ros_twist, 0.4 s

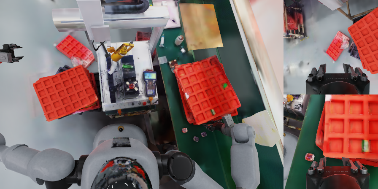R 161 -575 155, 19 7 -98, 39 -92 1, 46. L 587 569 241, 51 -7 -86, -86 4 -51, 48. Camera 156 4 1161, 19 -14 -97, -2 -99 13

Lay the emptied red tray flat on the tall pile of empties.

right_twist: {linear: {x: 0.131, y: -0.010, z: 0.000}, angular: {x: 0.33, y: -0.81, z: -0.03}}
right_gripper: {position: 0.048}
left_twist: {linear: {x: 0.010, y: 0.069, z: 0.014}, angular: {x: 0.27, y: 0.10, z: -0.17}}
left_gripper: {position: 0.048}
